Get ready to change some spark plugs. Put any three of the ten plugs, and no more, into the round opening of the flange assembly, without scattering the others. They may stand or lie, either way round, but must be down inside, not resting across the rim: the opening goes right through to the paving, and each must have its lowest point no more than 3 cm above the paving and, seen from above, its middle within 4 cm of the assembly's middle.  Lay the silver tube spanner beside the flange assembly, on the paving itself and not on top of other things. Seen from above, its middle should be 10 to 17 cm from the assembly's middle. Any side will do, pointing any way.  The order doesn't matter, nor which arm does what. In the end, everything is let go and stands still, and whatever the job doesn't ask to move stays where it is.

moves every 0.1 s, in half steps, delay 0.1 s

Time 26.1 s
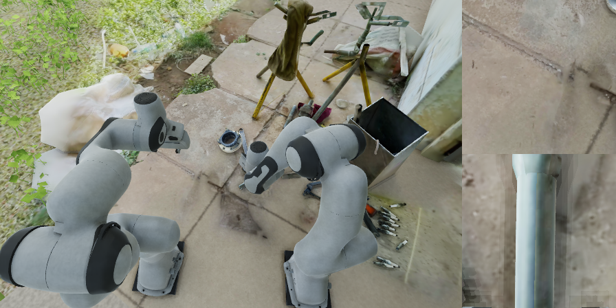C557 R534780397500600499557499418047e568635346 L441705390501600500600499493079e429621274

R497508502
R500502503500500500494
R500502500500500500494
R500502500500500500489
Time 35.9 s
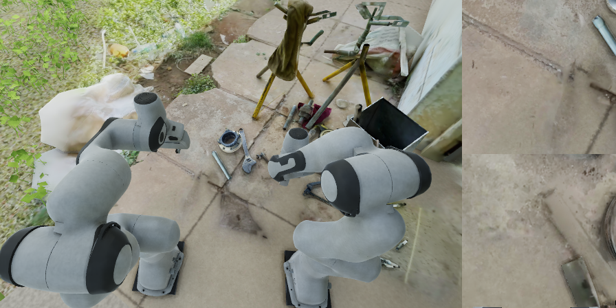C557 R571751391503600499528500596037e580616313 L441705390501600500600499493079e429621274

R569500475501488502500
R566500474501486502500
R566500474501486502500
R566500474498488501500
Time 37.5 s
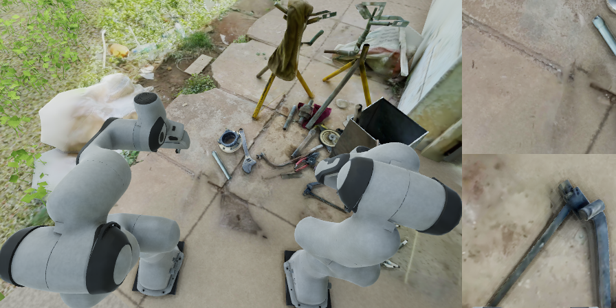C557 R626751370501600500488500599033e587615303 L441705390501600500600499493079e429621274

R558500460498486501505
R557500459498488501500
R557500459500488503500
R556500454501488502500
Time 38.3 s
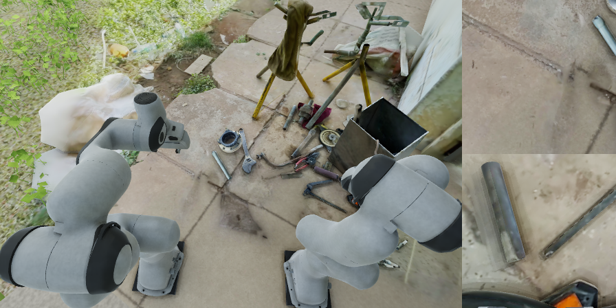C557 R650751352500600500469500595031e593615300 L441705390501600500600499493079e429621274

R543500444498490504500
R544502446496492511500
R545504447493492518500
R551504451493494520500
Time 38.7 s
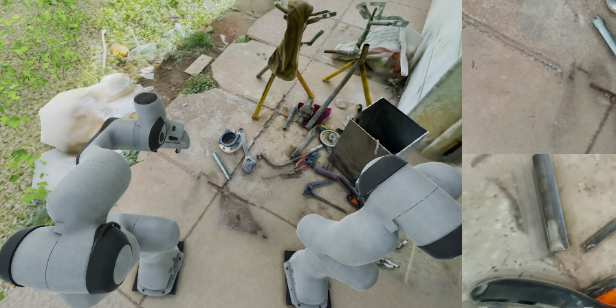C557 R659752341495600498463500593031e596615299 L441705390501600500600499493079e429621274

R553508457492494519500
R553510461492492519500
R556510464491494522500
R558514470491494522500
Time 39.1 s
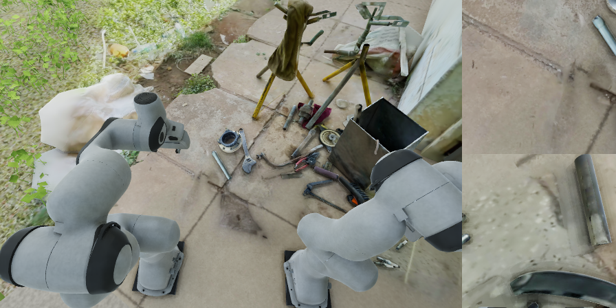C557 R670753331481598491458501591031e605618304 L441705390501600500600499493079e429621274

R563516477492494519500
R562518482492494519500
R563520490492494519496
R565520496492494519500
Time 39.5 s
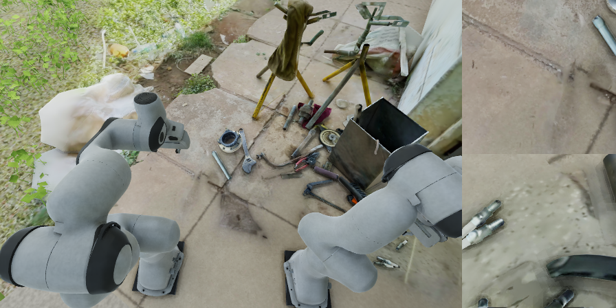C557 R683757326469594483454501589031e618624312 L441705390501600500600499493079e429621274

R564522501492494519500
R564526504492496519505
R563526507493496518500
R554532504494494515500
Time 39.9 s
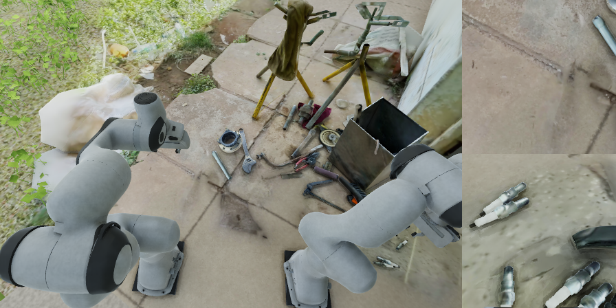C557 R696762325459588476450501587026e631634319 L441705390501600500600499493079e429621274

R540532502494496515500
R529526498494498512500e543542497
R517510499498498507500e527522486
R513508497499498506500
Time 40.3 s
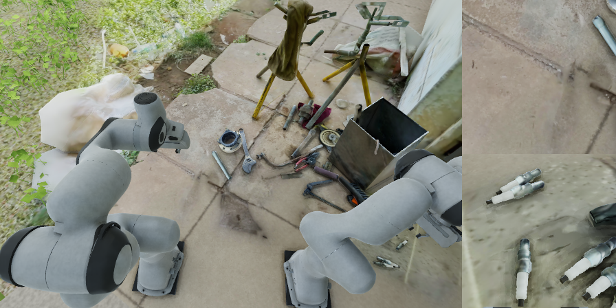C557 R704768326453583470448501585026e641645323 L441705390501600500600499493079e429621274

R508512497498498507500
R511520501498498507500
R510516500
R508508497498500504500
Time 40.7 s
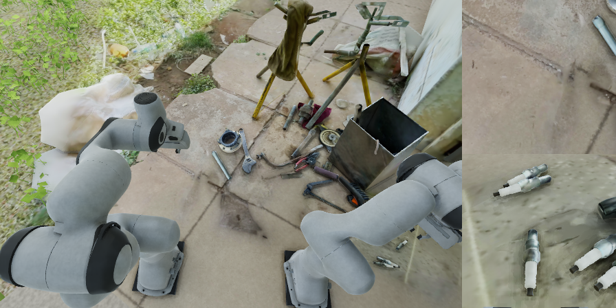C557 R707772325450581468447501585026e645649322 L441705390501600500600499493079e429621274

R506506498e516512485
R507512500499498506500e519516483
R508512497499498506500
R506504498
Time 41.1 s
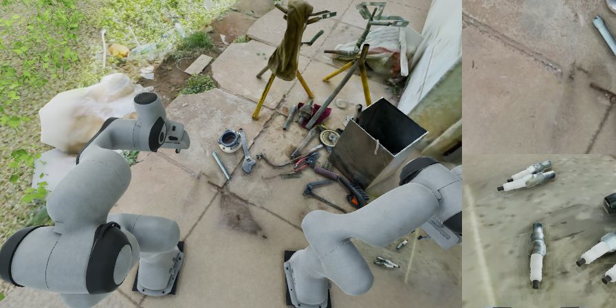C557 R708774324449579467446500584026e647652321 L441705390501600500600499493079e429621274

R501500504
R495498504
R497498500
hold
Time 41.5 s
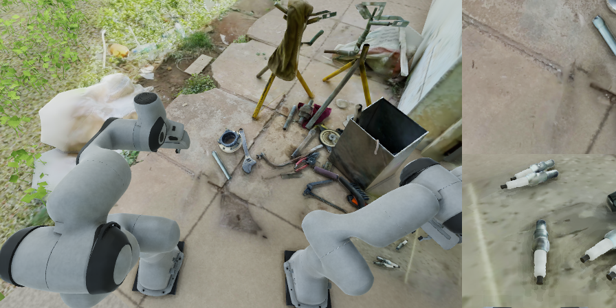C557 R709774324449579466446501584026e648653321 L441705390501600500600499493079e429621274

hold
hold
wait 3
R485508491500502500500
R472516484500504500500
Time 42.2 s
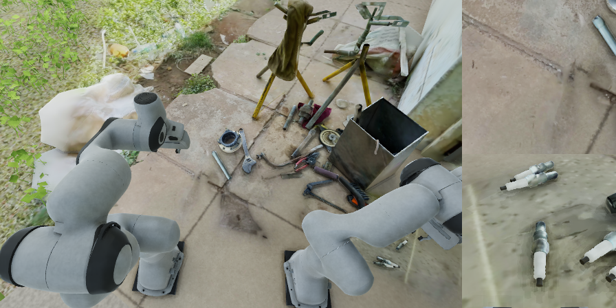C557 R708774324448578467446500584026e648653321 L441705390501600501600499493079e429621274

R467526480
R471526482502504499500
R477522487
R483520488
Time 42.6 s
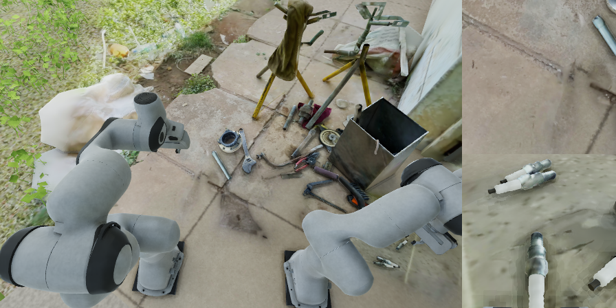C557 R702779320447578468448499586026e648652319 L441705390501600501600499493079e429621274

R490516493e506500485
R491514495e506500485
R496508495
R499504496
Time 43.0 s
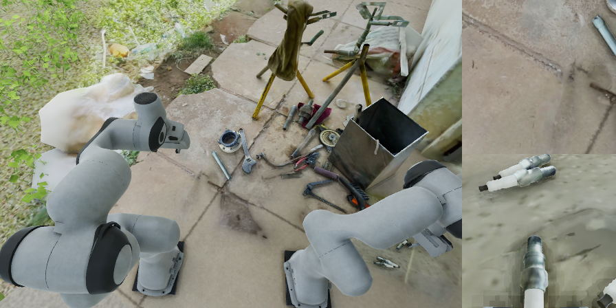C557 R699782319446579469449499586026e649652317 L441705390501600501600499493079e429621274

R501502502499498498494
R500502500499498498494
R500502497499500498489
R500500497499500498492
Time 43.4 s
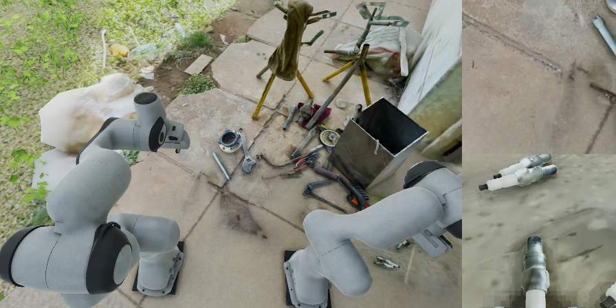C557 R699782319447579469448499586015e649651317 L441705390501600501600499493079e429621274

R500500497500500500491
R500500500500500500493
R500500500500500500495
R500500500500500500495
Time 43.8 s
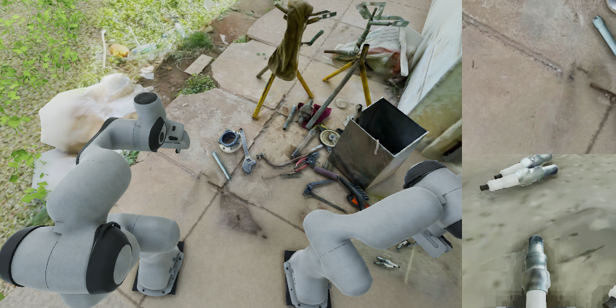C557 R699782319447579469448500586013e648651317 L441705390501600501600499493079e429621274

R500478500500500500504
R500454500
R500420500
R500406500
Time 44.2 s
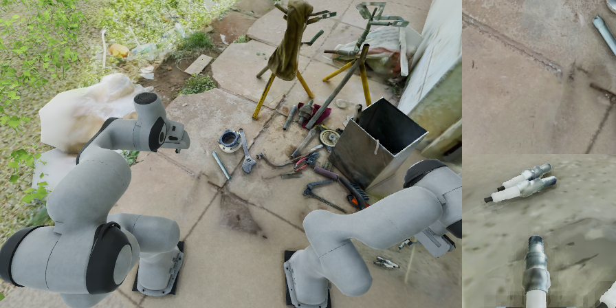C557 R700776319447579469448500586013e646648316 L441705390501600501600499493079e429621274

R497444500e480470480
R497486500e497492487
R499514498
R502508499
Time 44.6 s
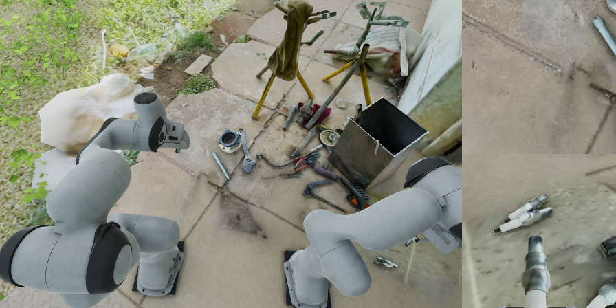C557 R699766319447579469448499586013e642642314 L441705390501600501600499493079e429621274

R504494502
hold
hold
hold
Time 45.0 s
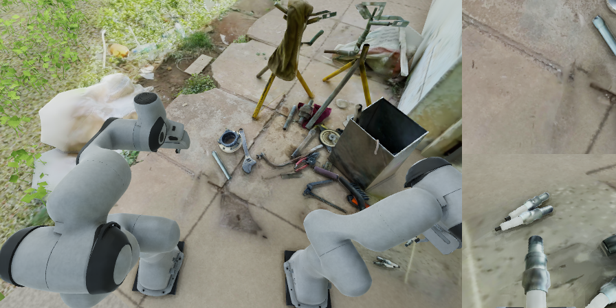C557 R699766319447579469448500586013e642642314 L441705390501600501600499493079e429621274

hold
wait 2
R479494506500498497500
R459486509502496493500
R436478512505494491500
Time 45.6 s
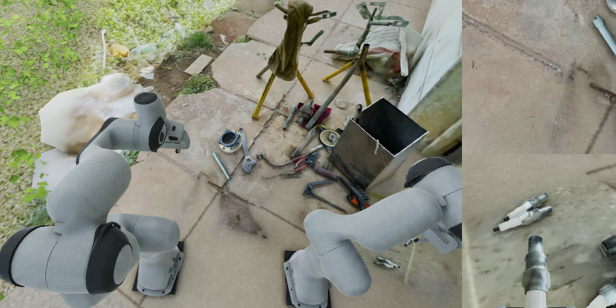C557 R697766319448579468448500585013e641640313 L441705390501600501600499493079e429621274

R431474513507494490500
R433478511507496490500
R433480514506496488500
R431478515509494488500
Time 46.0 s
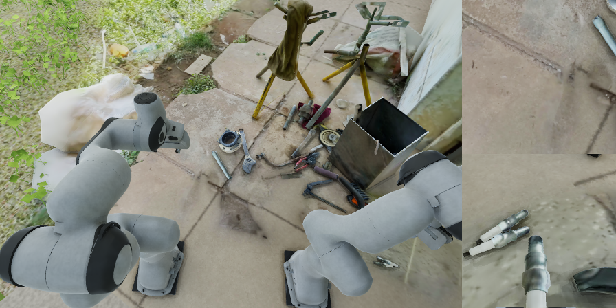C557 R684761322455584470444500583013e629630311 L441705390501600501600499493079e429621274

R432478517509494488500
R435480517509496488500
R435482520509496488500
R433482521510494487500
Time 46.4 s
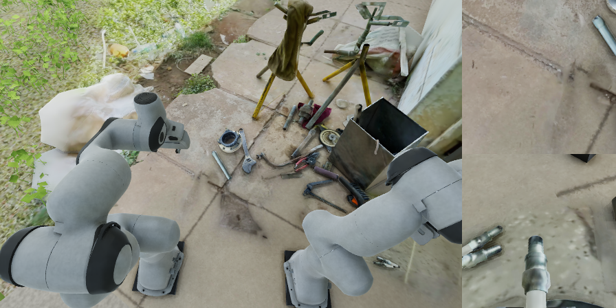C557 R671757326464589474441500581013e616622307 L441705390501600501600499493079e429621274

R433482524509494488500
R434482526508496491500
R436484529508496491500
R437486533508496491500
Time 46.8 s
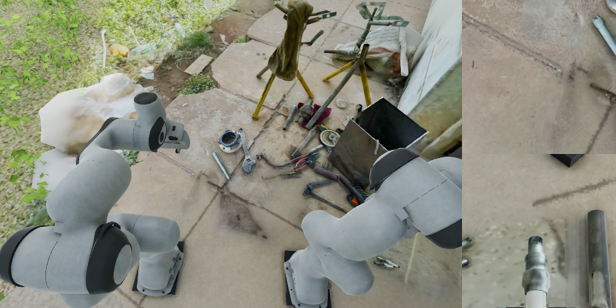C557 R658753331472593477437500578013e602617304 L441705390501600501600499493079e429621274

R437488536507496492500
R439490539507498492500
R446494544507496492500
R445498547506494495500
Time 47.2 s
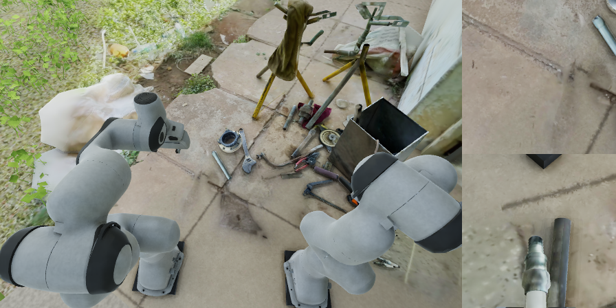C557 R646750339479596481435500576013e592615301 L441705390501600501600499493079e429621274

R449500552505494496500
R451498551505492496500
R449496549503492498500
R448496547503492498500
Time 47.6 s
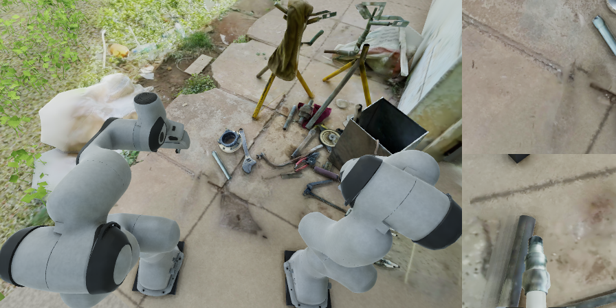C557 R635750350483597483430500572013e587614301 L441705390501600501600499493079e429621274

R448496547503492498500
R448496547503492498500
R445494547503492500500
R447494546503490500500
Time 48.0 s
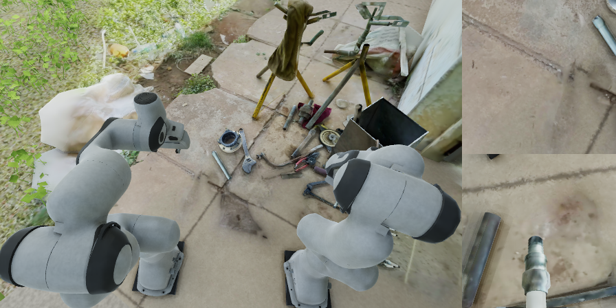C557 R624749360486598483425500567013e584614301 L441705390501600501600499493079e429621274

R447494546503488498500
R447496546503486498500
R445496547504486499500
R446496544504488499500
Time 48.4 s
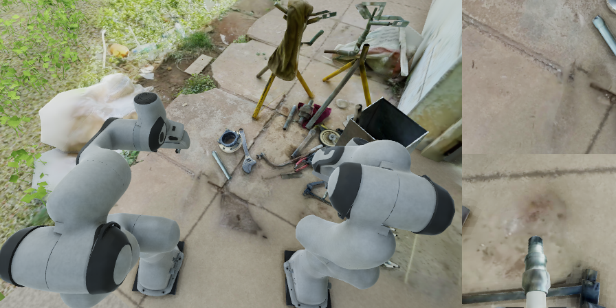C557 R613748370489598484419500558013e582615302 L441705390501600501600499493079e429621274

R446494544503488498500
R443494544503488498500
R447494546503490500500
R449496545503490500500
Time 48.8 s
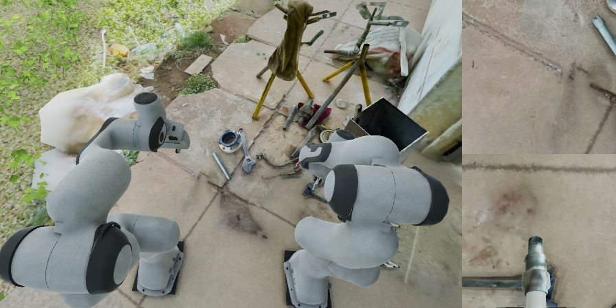C557 R602747379492599486414500550013e581615304 L441705390501600501600499493079e429621274

R446496544503488500500
R445494543503488498500
R447494543503490498500
R447494543503490498500
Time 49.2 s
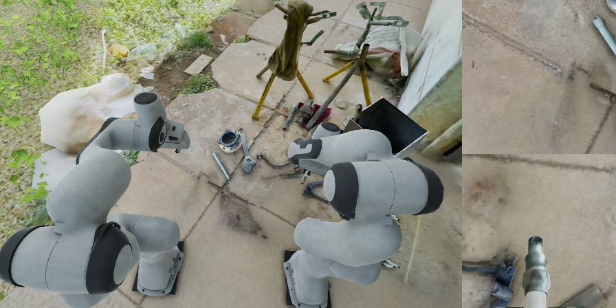C557 R590745388494599488409500542013e581615308 L441705390501600501600499493079e429621274

R446494544503488500500
R446494544502488499500
R447494543502490499500
R447494543502490499500
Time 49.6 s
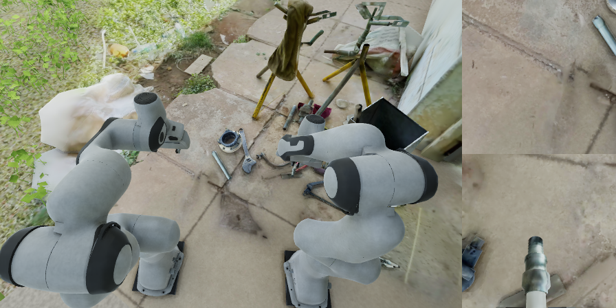C557 R579744398496599490406500534013e582616313 L441705390501600501600499493079e429621274

R447494543503490500500
R447494543502490499500
R447494543502488499500
R447494543503488498500
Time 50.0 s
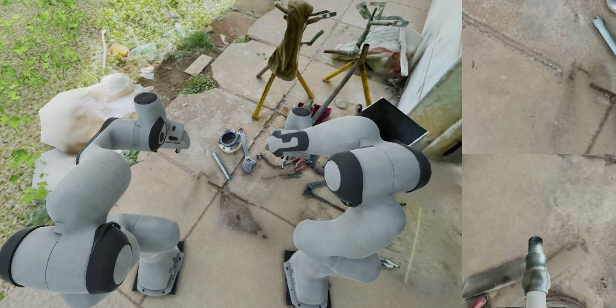C557 R567743407497600492403499526013e584618319 L441705390501600501600499493079e429621274

R446494544503490498500
R445496543502490499500
R446494544502488499500
R449494545509488498500
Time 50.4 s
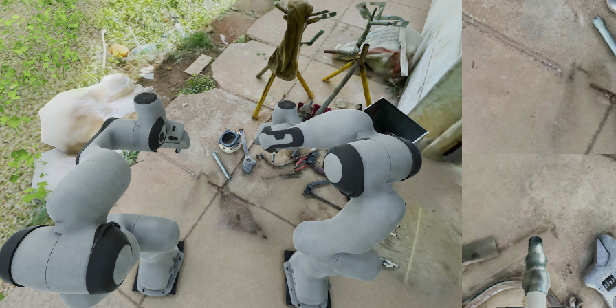C557 R556741416499600494402500518013e585621327 L441705390501600501600499493079e429621274

R449494545514488499500
R446496542516488498500e483512523
R449496545519488498500e481512522
R447494546523488497500
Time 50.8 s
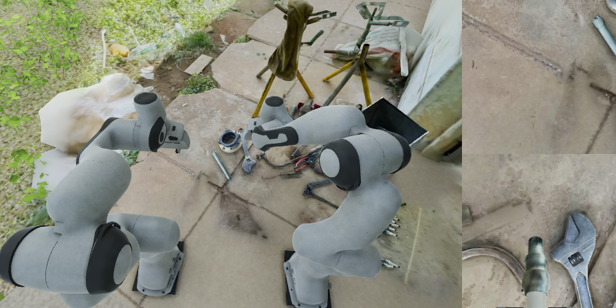C557 R544739425500600505400499508013e584624332 L441705390501600501600499493079e429621274

R449498545524488499500
R450500546522488499500
R445500547523488500500
R447498549524488499500
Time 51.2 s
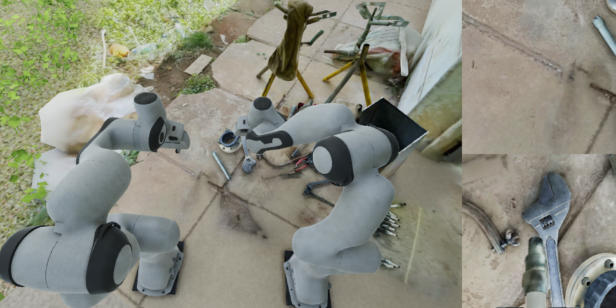C557 R533738435499598522400499498013e581627337 L441705390501600501600499493079e429621274

R449502545523488500500
R447504546523488500500
R445504547524488502500
R444504546525488503500
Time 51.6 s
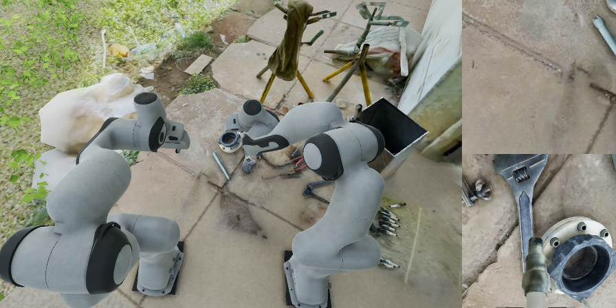C557 R521738444495592538401500488013e577632344 L441705390501600501600499493079e429621274

R447506546524488504500
R453506544521488504500
R469506529514492502500
R474504522511494501500
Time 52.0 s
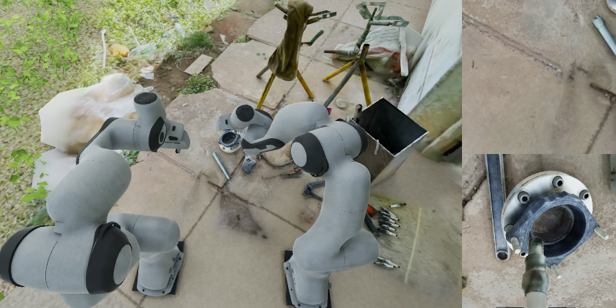C557 R510739453489585551402499479013e571637349 L441705390501600501600499493079e429621274

R476502521511494501500
R474504522511494501500
R479506519508496501500
R485502514507498502500
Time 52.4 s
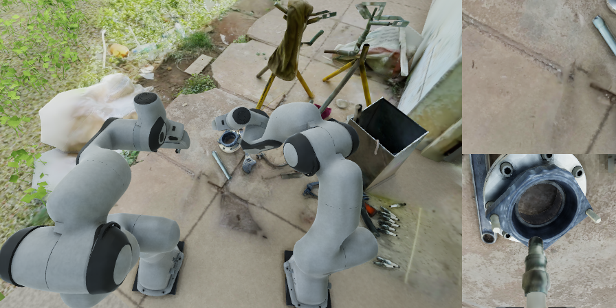C557 R505740457485581556403500475013e568641352 L441705390501600501600499493079e429621274

R489502511506498501500
R489504509506496501500
R487502510506496501500
R489502511506498501500
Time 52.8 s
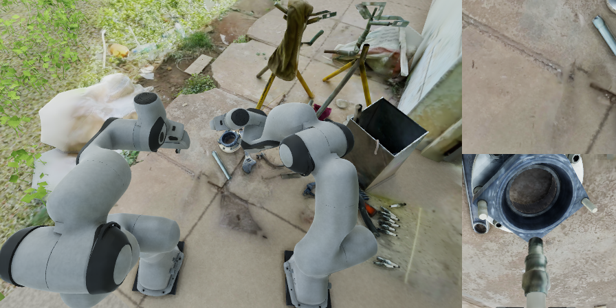C557 R502740459483579559404500473013e565643353 L441705390501600501600499493079e429621274

R489502511506498501500
R492502506
hold
hold
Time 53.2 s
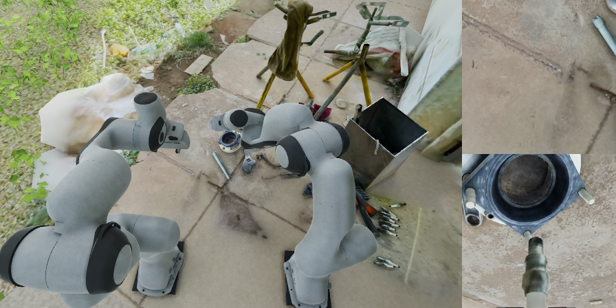C557 R500740460482577561404500472013e563645354 L441705390501600501600499493079e429621274

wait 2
R502520499
R502544499500496500500
R503568498
R504568499498496501500
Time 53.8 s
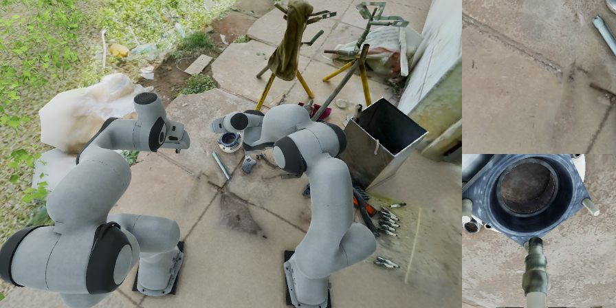C557 R501746459481577560404500470013e561647355 L441705390501600501600499493079e429621274

R503554498
R499536498501496502500
R502530499
R502528499
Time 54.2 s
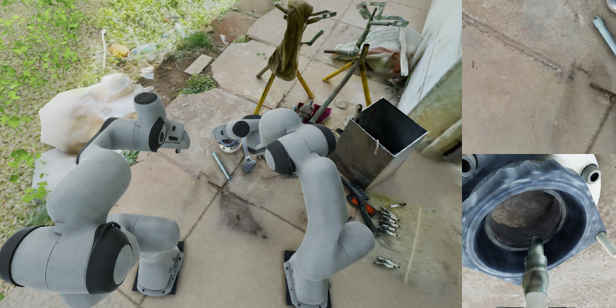C557 R502757459480578560405500468013e557654358 L441705390501600501600499493079e429621274

R502526499
R499520498
R500512500
R502510499
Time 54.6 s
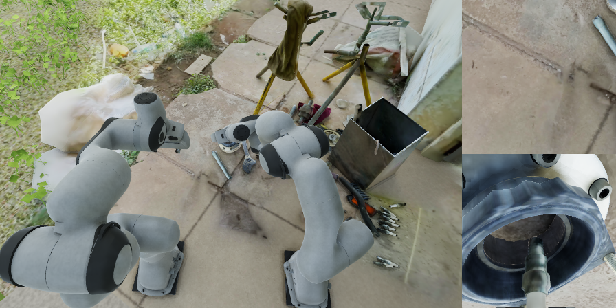C557 R502762458479577560405500468013e553657359 L441705390501600501600499493079e429621274

R502512499
R502516499
R500514500
R500510500
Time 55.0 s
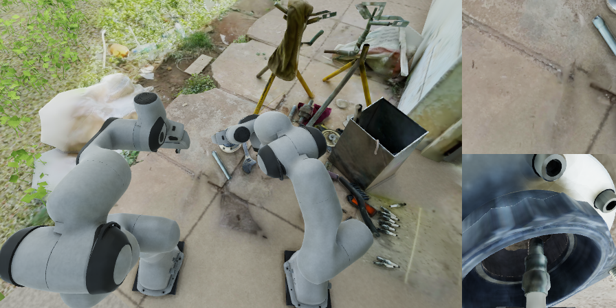C557 R502764458479577560405500468013e552659359 L441705390501600501600499493079e429621274

R500506500
hold
hold
hold
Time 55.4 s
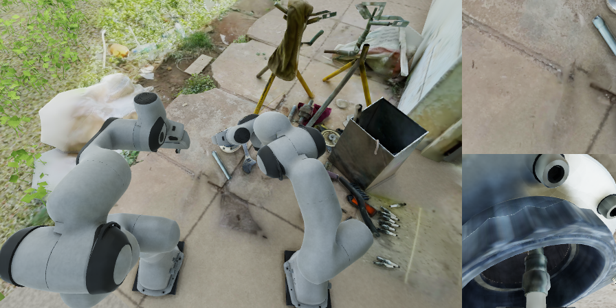C557 R503765457479577560405500468013e552660360 L441705390501600501600499493079e429621274

hold
R498502501500500500514
R500500500500500500513
R500500500500500500510
